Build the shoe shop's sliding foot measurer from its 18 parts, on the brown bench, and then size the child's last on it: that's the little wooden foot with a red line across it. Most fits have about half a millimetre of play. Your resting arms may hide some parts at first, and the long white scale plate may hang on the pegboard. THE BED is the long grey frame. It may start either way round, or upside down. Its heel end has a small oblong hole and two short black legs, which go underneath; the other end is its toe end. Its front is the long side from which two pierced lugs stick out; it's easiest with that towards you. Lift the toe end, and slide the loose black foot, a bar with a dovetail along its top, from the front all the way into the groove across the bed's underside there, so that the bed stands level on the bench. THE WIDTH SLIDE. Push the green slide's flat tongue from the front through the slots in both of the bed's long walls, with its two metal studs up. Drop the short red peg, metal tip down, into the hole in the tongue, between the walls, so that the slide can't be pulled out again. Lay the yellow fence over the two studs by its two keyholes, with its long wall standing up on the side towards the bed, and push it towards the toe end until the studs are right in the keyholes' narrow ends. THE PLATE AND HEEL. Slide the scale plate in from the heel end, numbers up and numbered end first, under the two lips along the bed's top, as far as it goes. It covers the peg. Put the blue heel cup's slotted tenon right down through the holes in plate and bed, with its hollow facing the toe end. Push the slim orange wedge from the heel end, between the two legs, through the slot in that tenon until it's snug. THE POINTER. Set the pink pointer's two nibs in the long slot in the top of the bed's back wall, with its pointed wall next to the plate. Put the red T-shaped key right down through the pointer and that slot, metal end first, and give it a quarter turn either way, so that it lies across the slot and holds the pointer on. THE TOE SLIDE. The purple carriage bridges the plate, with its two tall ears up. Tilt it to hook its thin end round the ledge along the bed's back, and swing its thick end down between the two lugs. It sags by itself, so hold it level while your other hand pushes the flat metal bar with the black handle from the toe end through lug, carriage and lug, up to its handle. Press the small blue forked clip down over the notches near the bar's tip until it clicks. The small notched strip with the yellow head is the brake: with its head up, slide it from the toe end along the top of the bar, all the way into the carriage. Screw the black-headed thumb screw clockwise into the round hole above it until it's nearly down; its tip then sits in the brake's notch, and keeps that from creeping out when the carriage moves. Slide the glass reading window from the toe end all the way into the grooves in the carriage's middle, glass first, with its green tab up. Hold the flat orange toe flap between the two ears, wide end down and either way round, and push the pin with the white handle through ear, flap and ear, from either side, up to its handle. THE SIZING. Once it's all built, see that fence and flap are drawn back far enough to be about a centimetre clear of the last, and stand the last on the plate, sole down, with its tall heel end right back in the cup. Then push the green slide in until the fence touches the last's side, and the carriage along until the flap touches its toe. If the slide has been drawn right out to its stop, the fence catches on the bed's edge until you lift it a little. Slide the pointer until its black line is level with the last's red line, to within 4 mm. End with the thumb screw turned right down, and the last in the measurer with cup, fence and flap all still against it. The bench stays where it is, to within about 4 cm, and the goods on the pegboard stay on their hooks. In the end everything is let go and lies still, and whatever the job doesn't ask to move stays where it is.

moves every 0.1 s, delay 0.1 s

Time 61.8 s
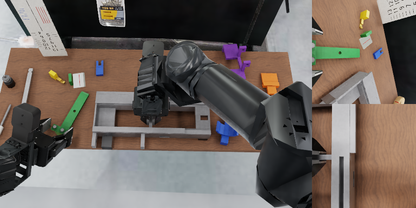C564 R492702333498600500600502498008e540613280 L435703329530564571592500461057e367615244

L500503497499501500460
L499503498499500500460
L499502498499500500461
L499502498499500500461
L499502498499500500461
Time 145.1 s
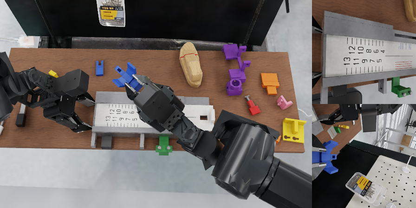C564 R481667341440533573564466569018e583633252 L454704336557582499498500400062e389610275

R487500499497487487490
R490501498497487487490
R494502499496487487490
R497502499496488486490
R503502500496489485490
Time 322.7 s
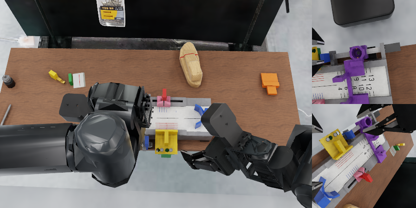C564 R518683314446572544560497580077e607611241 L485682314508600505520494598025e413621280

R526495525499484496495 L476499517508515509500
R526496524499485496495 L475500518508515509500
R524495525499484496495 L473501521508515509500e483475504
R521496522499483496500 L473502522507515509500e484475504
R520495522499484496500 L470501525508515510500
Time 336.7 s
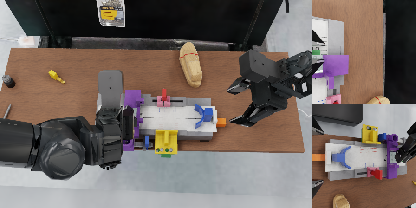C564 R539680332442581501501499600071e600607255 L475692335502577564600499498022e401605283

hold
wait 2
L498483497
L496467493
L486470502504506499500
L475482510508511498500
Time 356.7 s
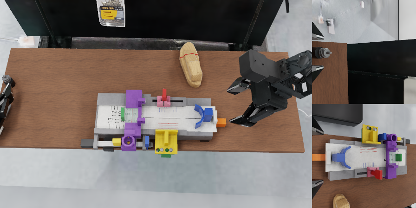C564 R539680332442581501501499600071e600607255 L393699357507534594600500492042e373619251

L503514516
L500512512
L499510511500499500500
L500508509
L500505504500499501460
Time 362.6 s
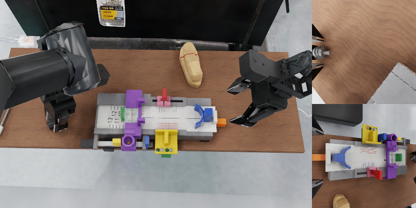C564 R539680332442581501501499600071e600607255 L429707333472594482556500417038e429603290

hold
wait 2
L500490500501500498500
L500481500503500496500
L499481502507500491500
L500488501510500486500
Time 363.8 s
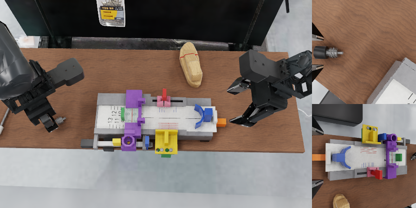C564 R539680332442581501501499600071e600607255 L428701332504600503556501417040e393593281

L496496496510500485500
L495497495511500485500e463507463
L494499493510500485500
L496499492509500484500
L495499493510500485500
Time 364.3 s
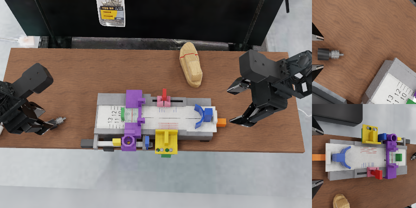C564 R539680332442581501501499600071e600607255 L426698331531592522555501417040e373595265

L494500493510499485500
L494501491509499485500
L493503491509500486500
L493504492510500486500
L493505492509499486500
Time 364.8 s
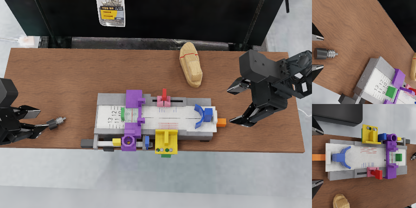C564 R539680332442581501501499600071e600607255 L424696330556573539556501417040e365598252

L492506492509500486500
L494506494509500486500
L495508493509500486500
L499510495507500489500
L500512497505500493500
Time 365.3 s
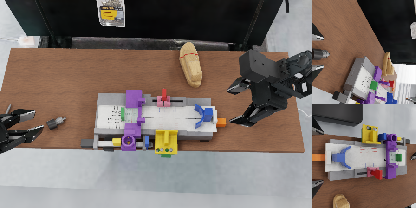C564 R539680332442581501501499600071e600607255 L422695329573547550556501417040e366607249

L504509500505500493500
L503508500503500494500
L502506498
L500502499
hold
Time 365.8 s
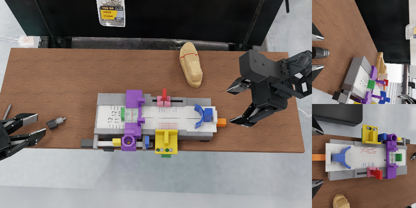C564 R539680332442581501501499600071e600607255 L423699329577537552556500417040e370615251

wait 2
L508508505
L514515509500501500500
L515514508
L510511507
L509510507500501499500
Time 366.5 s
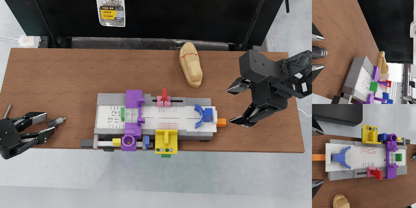C564 R539680332442581501501499600071e600607255 L428703332577537552556500417040e374619254

L508508505
L503505502500500500460
L501501500500500500460
L500500500500500500473
L500500500500500500477
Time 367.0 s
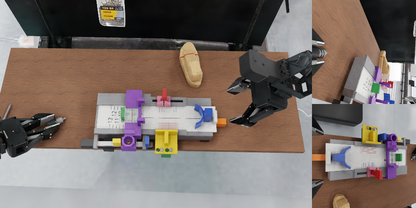C564 R539680332442581501501499600071e600607255 L430706333578537551555499416024e377622255

L500500500500500500477
L500500500500500500477
L500491500
L500482500
L500485502
L501493502
hold
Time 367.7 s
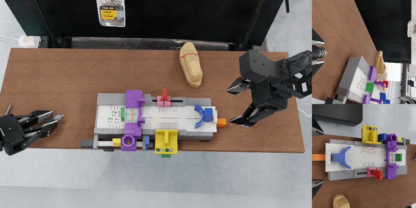C564 R539680332442581501501499600071e600607255 L430701333578537551555499416024e374618254

hold
hold
L496488495499503506490
L492476488498505512490
L498471493498506514490
L510476495498508514490
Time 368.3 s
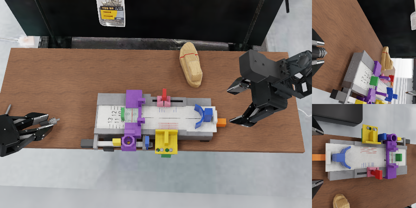C564 R539680332442581501501499600071e600607255 L428697329575548546550503414024e369609252

L518479497498508515490
L519481497498508516490
L525482497498509515490
L526484498498509515490
L529485497498509515490
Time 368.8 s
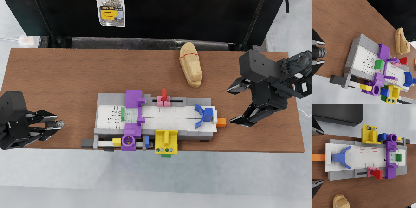C564 R539680332442581501501499600071e600607255 L436691325562571532535512407024e365597253

L531486497498509515490
L532487497499509516490e514494526
L532487498499509516490e519495530
L534487497498509515490
L534489497497509515490
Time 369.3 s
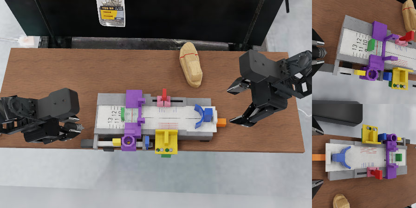C564 R539680332442581501501499600071e600607255 L449686322542589521516515403024e373593265

L533490498498510516490
L532490498498510516490
L532491498497509516490
L530492499498509516490
L529494498498509516490
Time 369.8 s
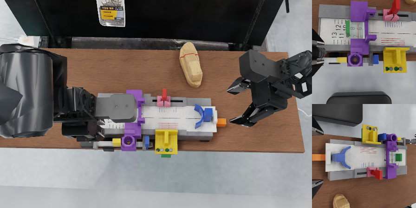C564 R539680332442581501501499600071e600607255 L464683319515598511496512401024e396588283

L528496498497508517490
L525498498497508517490
L522499498498508516490e558494512
L512500500499505510490
L509505500499504508490
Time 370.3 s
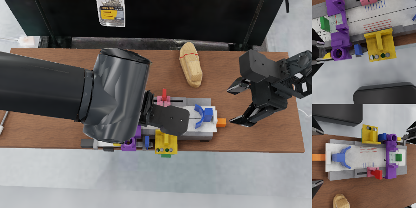C564 R539680332442581501501499600071e600607255 L477682317489599507479504402024e425584292

L506508501499504509490
L508509499498505509490
L505506500499503506490
L502505501
L500506501
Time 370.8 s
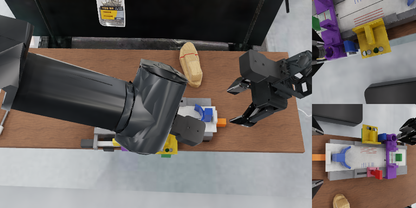C564 R539680332442581501501499600071e600607255 L480685316477597506473500404024e437584292

L499509500
L500509499e498513500
L501509498e497514500
L501507496
L501503497
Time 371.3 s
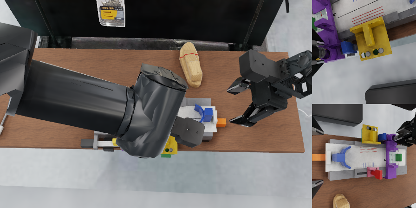C564 R539680332442581501501499600071e600607255 L480688317476597507473500404024e437588292

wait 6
L500502500
L500504500
L500504500
L501504500
L501505500
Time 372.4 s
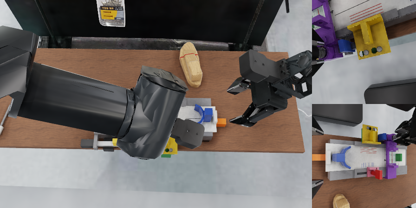C564 R539680332442581501501499600071e600607255 L480689316476597506473500404024e437589292

L500505500
L500503500
Le498505500
Le497505500
hold
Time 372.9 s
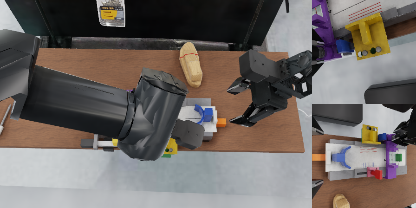C564 R539680332442581501501499600071e600607255 L480691316476597507473500404024e437590292

hold
hold
L500501499500500500514
L500501499500500500513
L500501499500500500511
hold
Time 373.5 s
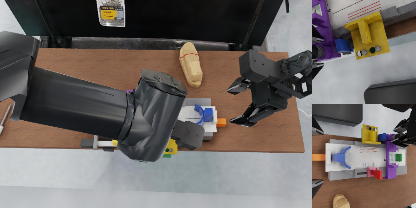C564 R539680332442581501501499600071e600607255 L480691316476597506473500404034e436591292

hold
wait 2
L499499501498499493500
L497498501497499486500
L495498502496499484500
L497498500496500483500
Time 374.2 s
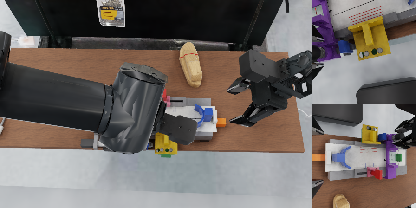C564 R539680332442581501501499600071e600607255 L479691317489599503474500403035e428591292

L498498501498500490500
hold
L502500499
hold
hold
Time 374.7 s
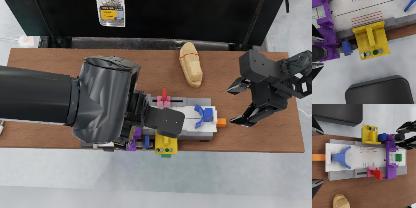C564 R539680332442581501501499600071e600607255 L478690317500600500474500403035e418591291

hold
L501500499499500500465
L501500499500500500465
L501500500500500500477
L500500500500500500477
L500500500500500500477
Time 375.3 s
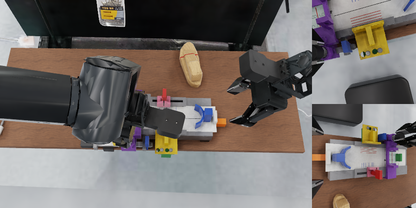C564 R539680332442581501501499600071e600607255 L478690317500600500474500403024e418590291

L500500500500517500490
L500501500500535500490
L494501500500540501490
L493501500500539502490
L493501500500539502490
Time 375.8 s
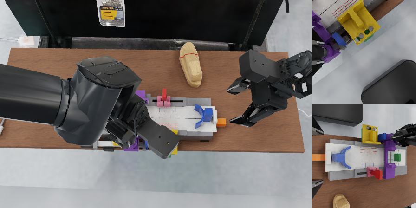C564 R539680332442581501501499600071e600607255 L480690317502600500432501427024e417585291

L494501500500539501490e495496499
L494501500500539501490e496501499
L495502499499538501490
L496502500499539501490
L495502500500539501490
